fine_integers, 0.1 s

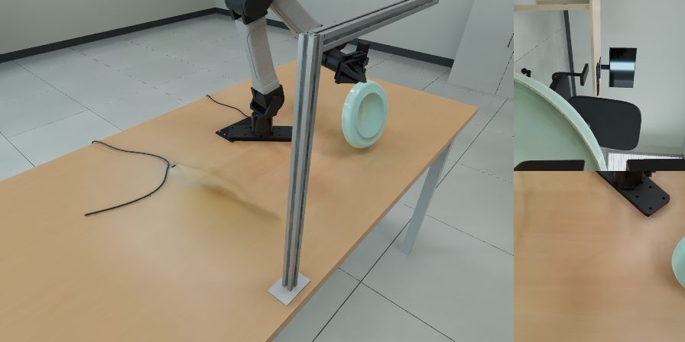R 256 -30 183, 64 -76 -10, 7 -7 100, 2. Camera 11 -913 542, -2 80 -59, 100 3 0
25614,-2955,18258,15871,5927,5184,249

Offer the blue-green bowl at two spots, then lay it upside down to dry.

25249,-2776,16893,15865,5976,5158,0
